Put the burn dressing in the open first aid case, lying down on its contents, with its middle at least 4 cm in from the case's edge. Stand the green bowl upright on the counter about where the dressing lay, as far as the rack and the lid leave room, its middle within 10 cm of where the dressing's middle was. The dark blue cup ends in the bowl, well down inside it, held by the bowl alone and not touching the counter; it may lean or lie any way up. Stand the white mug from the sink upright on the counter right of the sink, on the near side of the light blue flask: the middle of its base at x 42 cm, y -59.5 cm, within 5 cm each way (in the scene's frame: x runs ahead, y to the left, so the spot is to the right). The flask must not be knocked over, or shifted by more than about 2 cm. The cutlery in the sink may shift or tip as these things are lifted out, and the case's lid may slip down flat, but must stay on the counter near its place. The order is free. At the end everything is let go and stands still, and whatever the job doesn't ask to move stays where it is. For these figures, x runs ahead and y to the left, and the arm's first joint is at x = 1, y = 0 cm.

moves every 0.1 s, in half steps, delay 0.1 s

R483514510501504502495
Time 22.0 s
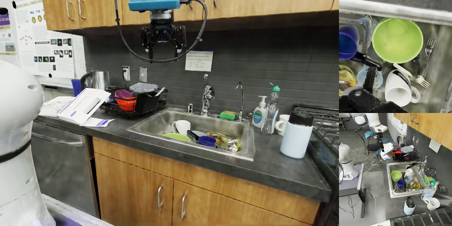C518 R496504400505599516405500530088e417436296

R464530521501510504495
R439550539503516508487
R429560546504518509491
R420568550504520512482
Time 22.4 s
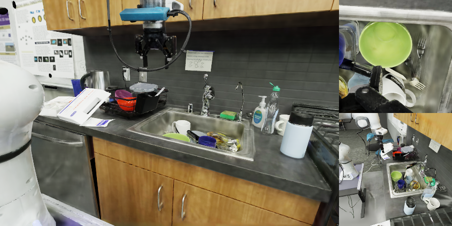C518 R487511405502599516408495538077e417436297

R415572553504522512489
R415572556504524512481
R414572554504524512490
R415572553504522512481
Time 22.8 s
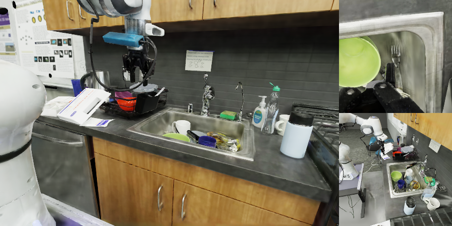C518 R469527416495598518416486553056e417435300

R415570556505522511490
R416572555505524511482
R414572554504524512490
R414572554504522512481
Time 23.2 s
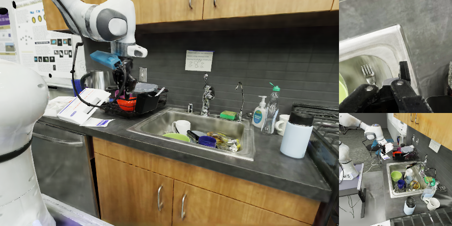C518 R451542427490597522428478566035e419434309

R415572556504522512490
R416572555504522512482
R416570555504522512490
R427560550504520509484
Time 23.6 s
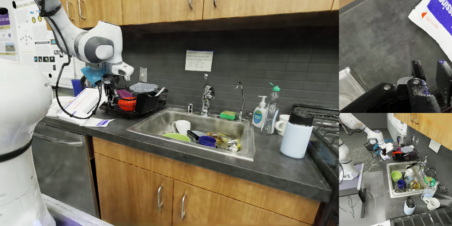C518 R433557437485596526442471576014e420434323

R437552543503518508493
R459534529502512506492
R469524522502508506500
R488508511
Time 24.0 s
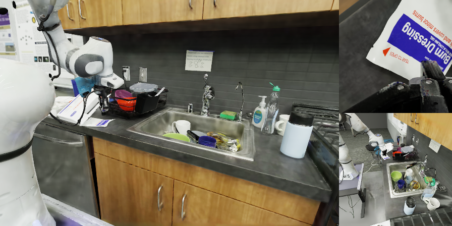C518 R421567445483594529452467581001e421436336

R495502503
hold
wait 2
R499510506502488499500
R497522510502476499500
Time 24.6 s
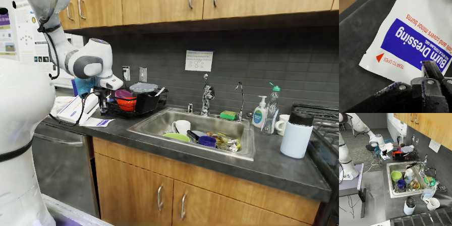C518 R420568446483594529452466581000e421436339

R495534513498472501500
R494536516498470501500
R497532512501478502500
R499530508501486502500
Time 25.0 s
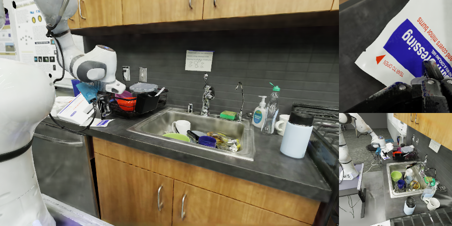C518 R419574448477594525437466570000e422438345

R498528504500494500500
R499528506
R500518503
R500514500
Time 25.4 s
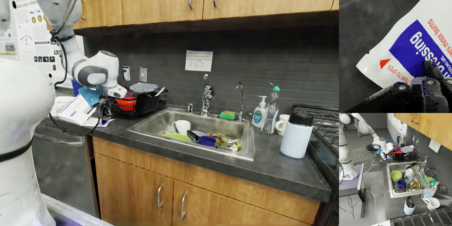C518 R419579448476594525434466567000e422440349

R516514491
R533514481
R545512470
R546514457
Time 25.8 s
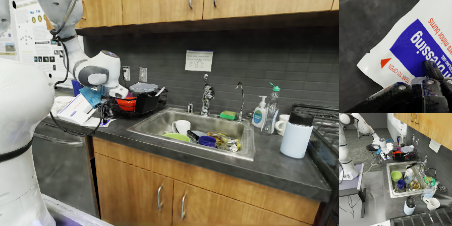C518 R422578448476594526434465567000e422440349

R529514452
R522514448
R518514446
R516514444
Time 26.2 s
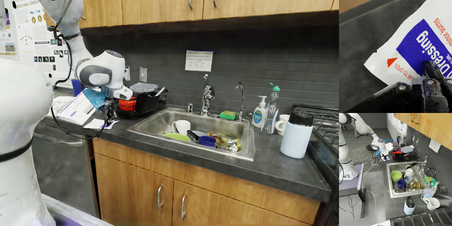C518 R428578440476594526434465567000e423438344

R516514444
R516514444
R514514448
R513514449
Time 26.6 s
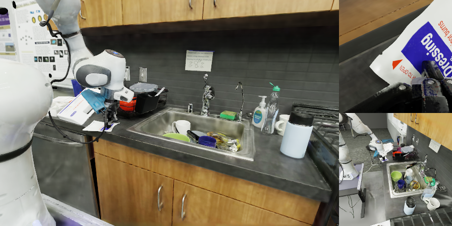C518 R431578432476594526434465567000e423436339

R507514465
R503514480
R500514490
R500512490
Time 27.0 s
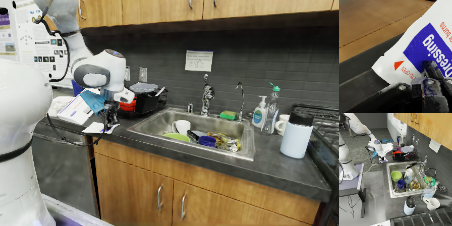C518 R432579428476594526434465567000e422435335

R500512490
R500512490
R500512490
R500512490
R500488490
R500462490
R492444486505498507514
R484442484511498512507
R475456471520498520519
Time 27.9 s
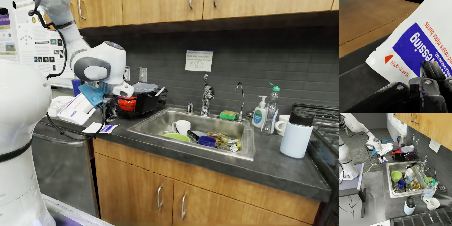C518 R431571426473593527435462566007e421434326

R465458468526498526510
R462460464532498531530
R465466461532500531520
R481494470532504531525
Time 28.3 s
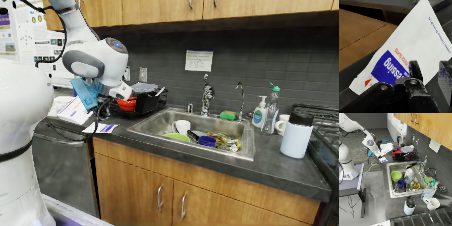C518 R424562419456579543444439556026e421434312

R494518475532506531517
R507536483530506528513
R511536487529506526506
R507526493520506518507
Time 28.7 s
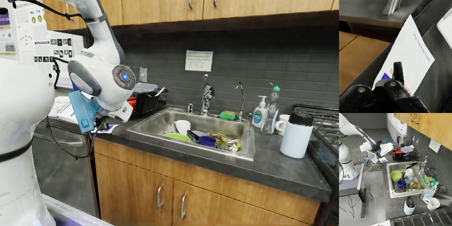C518 R423565414444557560462418542051e426434313

R505518494515504511500
R499504498506500505500
hold
hold
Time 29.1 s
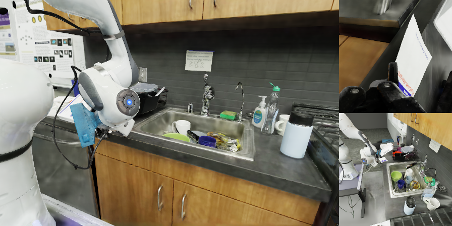C518 R423568413441547566469412535056e429434322

hold
hold
hold
R487514512500500500505
R472530523500500500505
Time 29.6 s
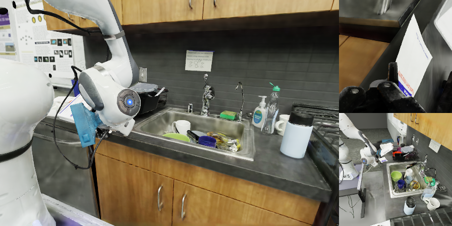C518 R423568413441547566469412535056e429434322

R463540531499500498506
R469534532
R476520532
R477520529
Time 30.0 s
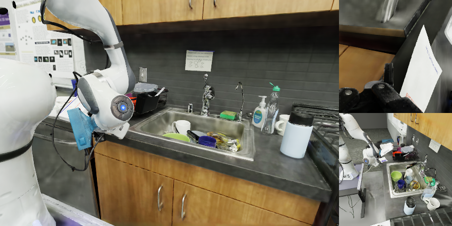C518 R417575418441547565469412535063e429436335

R477524529
R475524530
R482514523502502499460
R489504515502502499460
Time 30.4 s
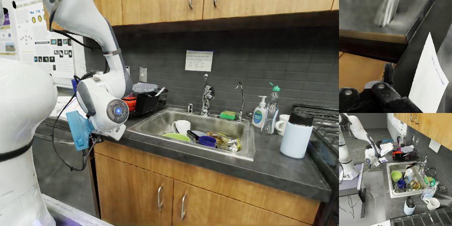C518 R412578423441547565469412535063e428438343

R498500504500500500460
R501502502500500500460
R500502500500500500461
R503502500500500500472
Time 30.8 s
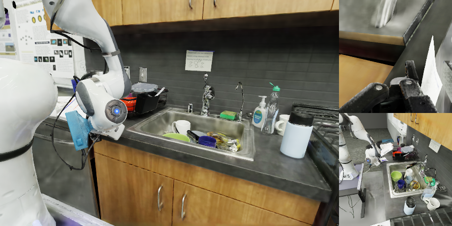C518 R410579425441547566469412535023e427438344

R503502500500500500482
R503504498499500498490
R502506496499500498491
R502506496499502498491
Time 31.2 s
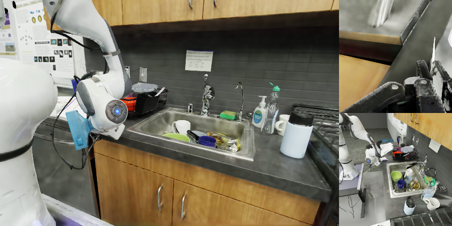C518 R410578426441546566469411534009e427438344

R502506496499502498491
R502506496
R502508496
R502508496
R514488492
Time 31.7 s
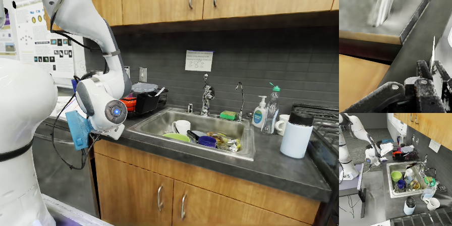C518 R410578426441546566470411534009e427438343

R523470488
R529438492
R522424496
R512418506
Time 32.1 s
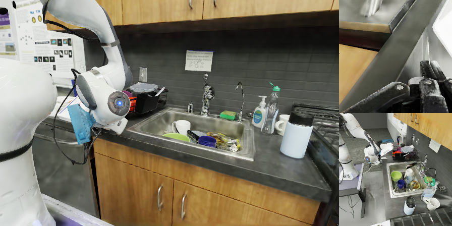C518 R415570425442547567469412535003e428435333

R510424507
R505446507
R503462505
R500486500
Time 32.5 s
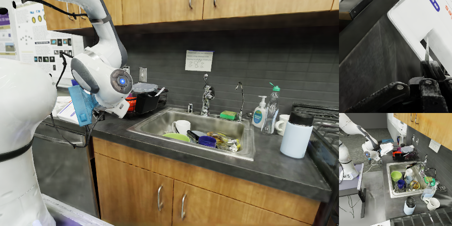C518 R416556426442547567469411535003e427434316

R500494500
hold
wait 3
R500472500499494498497
R499444498498488497497
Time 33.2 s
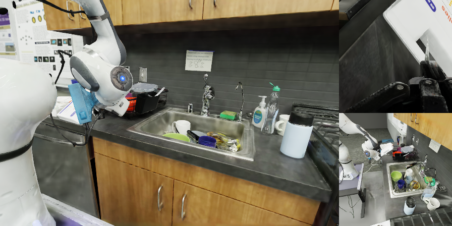C518 R416554426441547566469412535003e426434312

R487408499494482495497
R474398499493480493497
R446412514493482493497
R425434526494484495497
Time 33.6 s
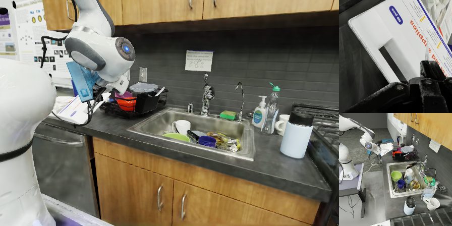C518 R412536427435551557461414533003e424436299

R396474540495488496497
R388490553495494496497
R380504556
R380504559498498497497
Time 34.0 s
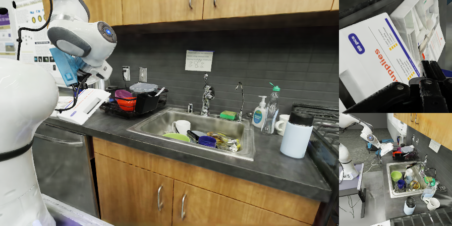C518 R391529435433555550456416533003e422435302

R381504558498498497497
R383506559
R386508564499500498498
R388514568500498497497
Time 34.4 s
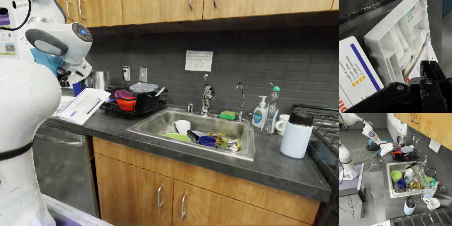C518 R365530446433557547454418533003e418434319

R393522574499500498497
R395528580
R401536585499504498497
R405540588
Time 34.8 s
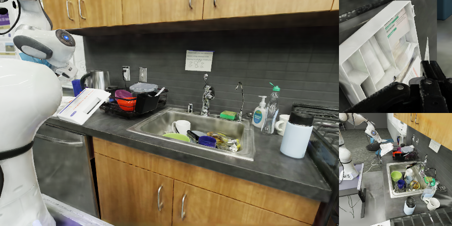C518 R343535461433558546453419534003e411438340

R412546590502506499497
R414546593502506499497
R422546588502506499498
R428544578
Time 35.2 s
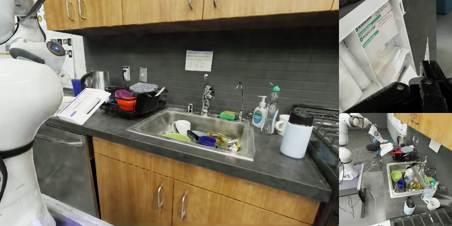C518 R324545479435559549453419536003e402449361

R452544554500504500498
R471546535
R490548514503502500498
R499548508
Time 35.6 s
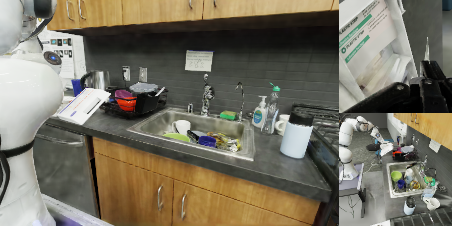C518 R315555488436559550454419537002e396460372

R502546503
R500540503501500502498
R500522500
R504516499
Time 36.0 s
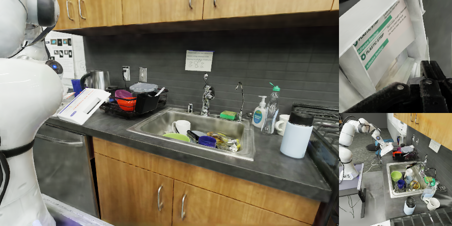C518 R315561489436557551455418536002e395464376

R504514499
R504514499
R504514499
R504514499
R504514499
R504514499
R504514499499500498526
R504514499499500498526
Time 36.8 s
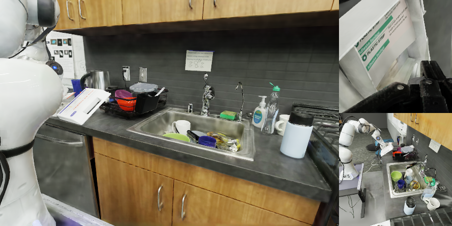C518 R315562489436557551456418536003e395464376

R504512499499500498523
R501500502502498499514
hold
R500504500
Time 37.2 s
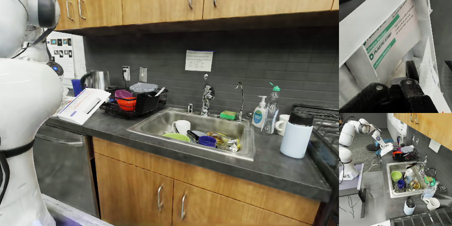C518 R315563489436558551455418536028e395464376

R515498480
R529490462
R542476448499500498500
R543468450498500497500
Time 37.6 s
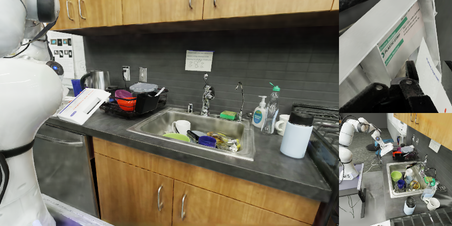C518 R319562485436558551454419536028e397460373

R545452443490500490500
R550436442486498483500
R534448461488498487500
R546462457488500487500
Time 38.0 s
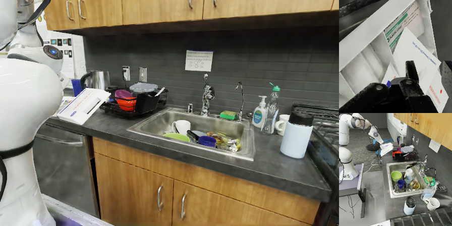C518 R328550475441565547449424540028e402449361

R541488475490500490500
R562458456487500485500
R585462447487502485500
R622476437483506483500
